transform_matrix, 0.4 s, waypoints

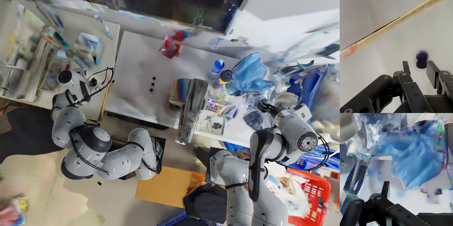R 351 -313 359, 49 0 -87, 0 100 0, 88. L 300 662 53, 0 -1 -100, -86 51 -1, 30. Camera 145 144 1326, 8 1 -100, 18 -98 0
right matrix: -0.871 0.000 0.491 0.351 0.002 1.000 0.004 -0.313 -0.491 0.005 -0.871 0.359; gripper: 0.088
left matrix: -0.507 -0.862 0.003 0.300 -0.862 0.507 -0.008 0.662 0.005 -0.007 -1.000 0.053; gripper: 0.030

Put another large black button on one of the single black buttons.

left matrix: -0.501 -0.865 -0.007 0.293 -0.865 0.501 -0.006 0.682 0.008 0.003 -1.000 0.048; gripper: 0.029
